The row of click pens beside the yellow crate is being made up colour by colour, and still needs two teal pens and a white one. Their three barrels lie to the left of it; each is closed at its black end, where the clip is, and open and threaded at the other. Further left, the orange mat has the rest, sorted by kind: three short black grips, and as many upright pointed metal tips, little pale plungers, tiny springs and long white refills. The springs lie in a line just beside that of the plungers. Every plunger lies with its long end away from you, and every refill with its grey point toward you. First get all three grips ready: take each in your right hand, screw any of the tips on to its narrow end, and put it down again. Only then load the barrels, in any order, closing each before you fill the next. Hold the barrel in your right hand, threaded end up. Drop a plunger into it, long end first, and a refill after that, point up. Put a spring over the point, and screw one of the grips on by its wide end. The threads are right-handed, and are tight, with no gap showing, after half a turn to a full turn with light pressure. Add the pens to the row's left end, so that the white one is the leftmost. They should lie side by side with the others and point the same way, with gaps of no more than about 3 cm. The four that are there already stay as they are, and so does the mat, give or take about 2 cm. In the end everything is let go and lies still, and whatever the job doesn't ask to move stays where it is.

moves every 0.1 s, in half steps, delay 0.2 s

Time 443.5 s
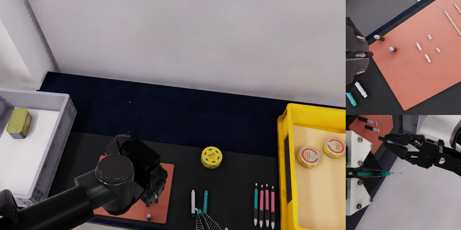C557 R518710309467505594587463533010e582647193 L488719322509600497560497580012e418640269

R422462506 L492358471494460472490e431480488
R426460508 L493362468494462472490e439476493
R442458505 L498376476496466476490
R456456504 L508392475496470478490
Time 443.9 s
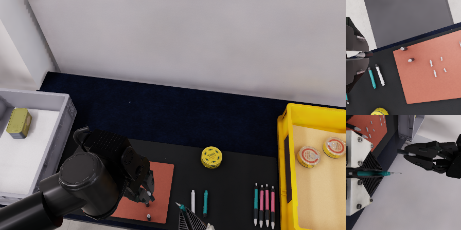C557 R504703311467505594587463533010e580648192 L485689315530595497530494595012e405638265

R474466500 L518434478497480484490
R484478499 L525464486499488490490e501484516
R494492498 L525488492498496496490e502480522
R496496498 L518494501
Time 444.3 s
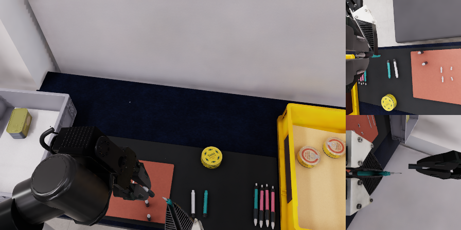C557 R499698311467505594587464533010e579648191 L488678311539592498517495598012e402636265

L508500503
L504500502
L502498504
L502496504
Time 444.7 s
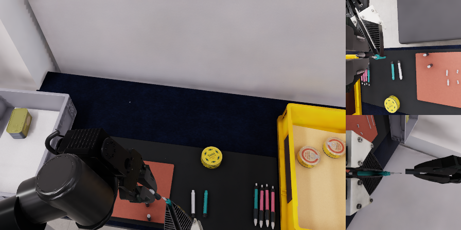C557 R499697311467505594587464533010e579648191 L490678310539592498517495598012e403635267

L502496504
L500498504
L500498502
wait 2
L504502500
L506506502
L508514501
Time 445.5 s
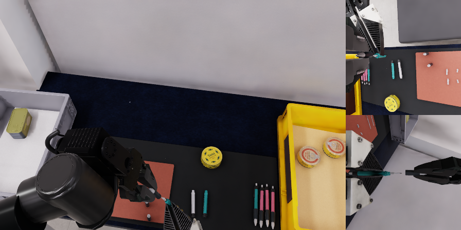C557 R499697311467505594587463533010e579648191 L490677311539592499517494598012e403635268

L510520501e497488508
L510524497e495486510
L502520502
L502516500
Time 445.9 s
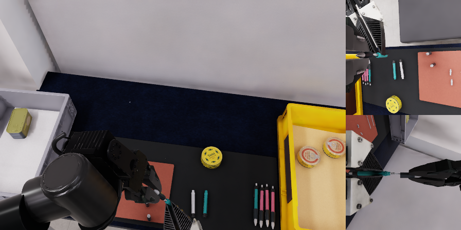C557 R499697311467505594587463533010e579648191 L493681311539592499517494598012e404634268

L502510498
L502506496
L500504496
L500504496
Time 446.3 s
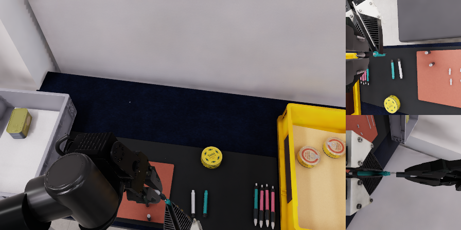C557 R499697311467505594587463533010e579648191 L493682311539592499517494598012e404634269

L500504498
L500504498
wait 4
L502506498
L502510498
L504508496
L504506498
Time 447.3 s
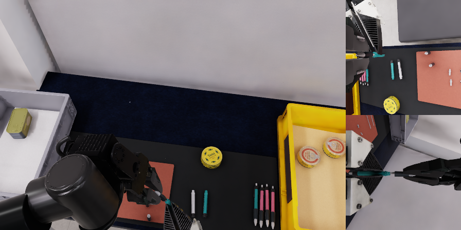C557 R499697311467505594587463533010e579648191 L493684311539592499517494598012e404634268

L504506500
L502508502
L502506502
L504506500
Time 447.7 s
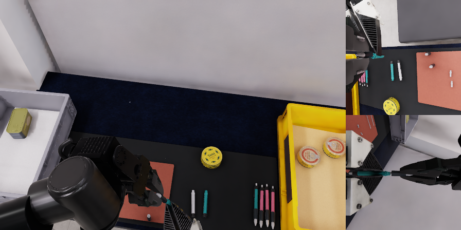C557 R499697311467505594587463533010e579648191 L494685311539592499517494598012e404635268

L504506500
L504506500
L502506500
L502508500
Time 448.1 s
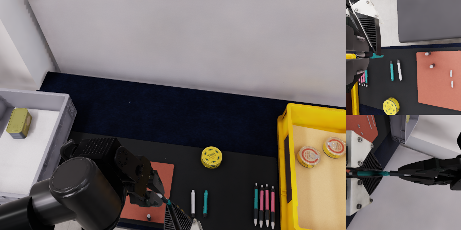C557 R499698311467505594587463533010e580648191 L494686311539592499517494598012e405636268

R498496500 L500500500
R498494500 L500500500
R496494500
R496494500 L500498500
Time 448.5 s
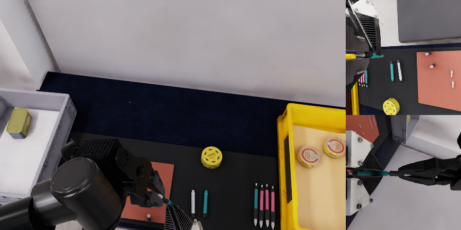C557 R499698311467506594587463533010e580648191 L495687311539592499517494598012e405636268

R498494500 L498496498
R498496500 L498494498
R498496500 L498494498
L496496498
L496496498
L496494500
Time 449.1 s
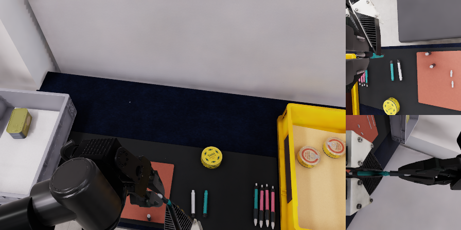C557 R499697311467505594587463533010e580648191 L494686311539592499517494598012e405635268

L498496500
R502504502
R502504502
R502504502
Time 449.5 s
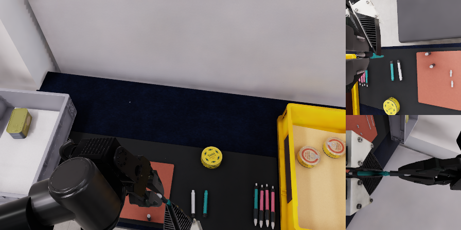C557 R499697311466504594587464533010e579648191 L494685310539592499517494598012e404635268

R502504502 L494488500
R502504502 L490478501
R502504500 L488468503
R504506500 L486464505
R504506500 L488468505
R502504500 L490472505
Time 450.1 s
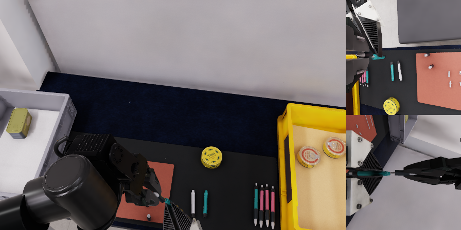C557 R499697311466504594587464533010e579648191 L491680310539592498517495598012e403633269

L494480502
L494486504
L498496502
hold
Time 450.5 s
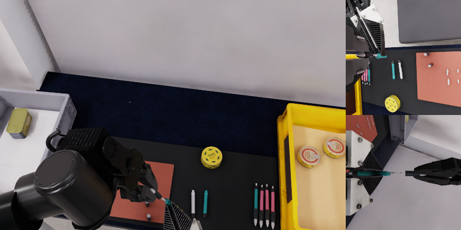C557 R499697311467505594587464533010e579648191 L490677311539592498517495598012e402631270

L502500502e498492506
L502502502e498492506
L498500504
hold
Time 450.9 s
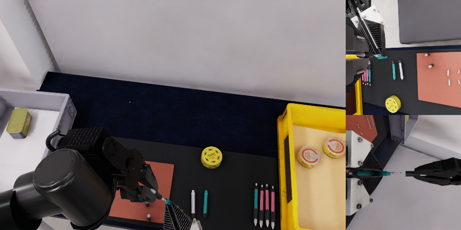C557 R499697311467505594587463533010e579648191 L491677311539592498517495598012e401631270

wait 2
L500502504
L502506504
L506514502
L510522501
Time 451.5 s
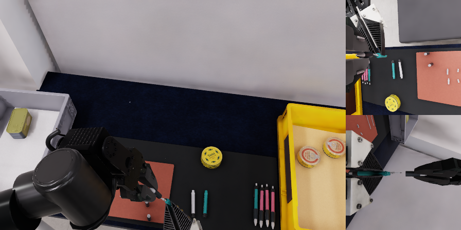C557 R499697311467505594587463533010e579648191 L490677311539592499517494598012e401631270

L510524497
L510522497
L508516497
L506512498
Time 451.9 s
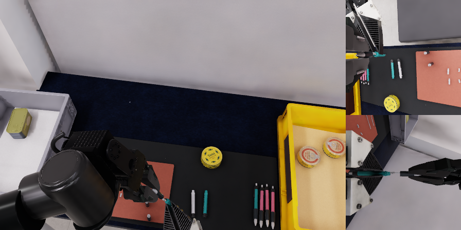C557 R499697311467505594587463533010e579648191 L492681311539592499517494598012e402632270

L502506500
L502504500
hold
hold
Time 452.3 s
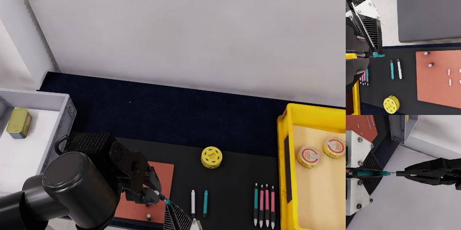C557 R499697311467505594587463533010e579648191 L493683311539592499517494598012e403633269

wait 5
L504504498
L506508498
L506510496
L504510498
L502508498
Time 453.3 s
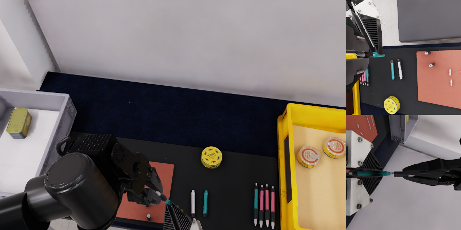C557 R499697311467505594587463533010e579648191 L494684311539592499517494598012e404633269

L502508498
L502508498
L504506498
L502506500
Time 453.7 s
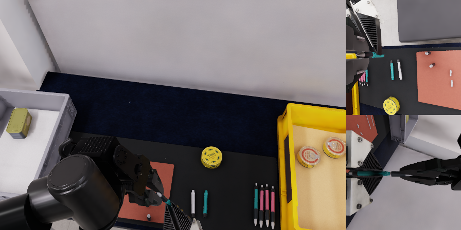C557 R499697311467505594587463533010e579648191 L494685311539592499517494598012e404634269

L502506500
L502508500
L502508498
L502508498
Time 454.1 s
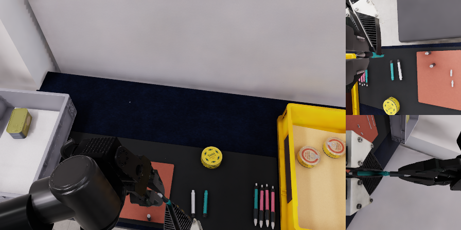C557 R499698311467505594587463533010e579648191 L495686311539592499517494598012e404634269

R498496500 L502508498
R498494500 L500500500
R496494500 L500500500
R496494500 L500498500
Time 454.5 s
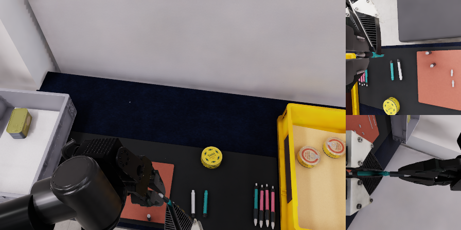C557 R499699311467506594587463533010e579648191 L495687311539592499517494598012e404634269

R498494500 L498498498
R498496500
R498496500
R498496500
L492488497
L486476497
L482468497
R506512500 L482462499
R506512500 L484464501
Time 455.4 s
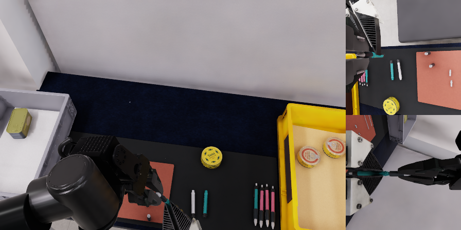C557 R498696311466504594587464533010e579648191 L493683311539592498517495598012e403633269

R504510500 L488468501
R504506500 L492478501
R502504500 L494486502
L496494500
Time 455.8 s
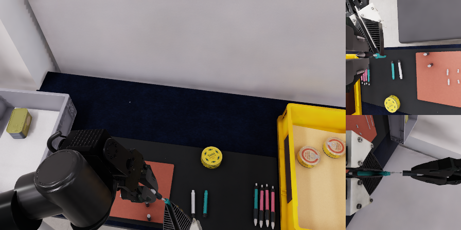C557 R499697311466505594587464533010e579648191 L491677311539592499517494598012e401631270

L498498500
L500500498
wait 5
L502504500
L504508502
L506516502
L510524499
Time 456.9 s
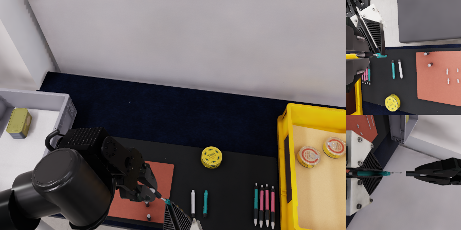C557 R499697311467505594587463533010e579648191 L491677311539592499517494598012e401631270

L510526497
L510524497
L508516499
L506512500
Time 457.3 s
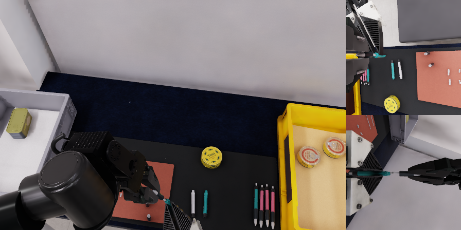C557 R499697311467505594587463533010e579648191 L492681311539592499517494598012e402632269

L502506502
L500504500
hold
hold
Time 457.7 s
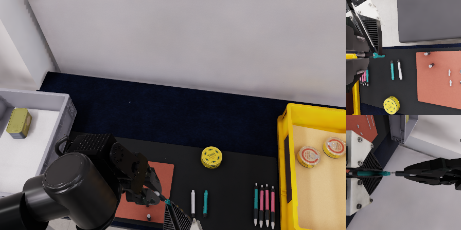C557 R499697311467505594587463533010e579648191 L493683311539592499517494598012e403633269

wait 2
L504506500
L506510502
L504508500
L502508500
L504508500
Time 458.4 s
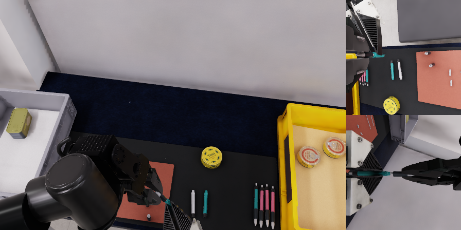C557 R499697311467505594587463533010e579648191 L493684311539592499517494598012e404634269

L504508498
L502506498
L502506500
L504506500
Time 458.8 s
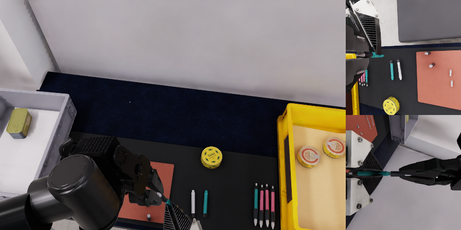C557 R499697311467505594587463533010e579648191 L494685311539592499517494598012e404634269

L504506500
L502506498
L502506498
L504506498
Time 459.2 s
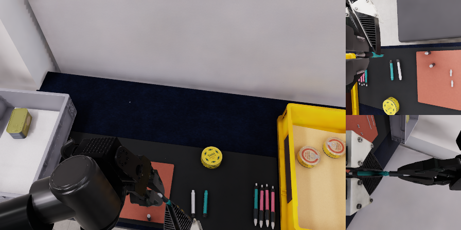C557 R499698311467505594587463533010e579648191 L494687311539592499517494598012e405635269

L504508500
L504508498
L502504498
hold
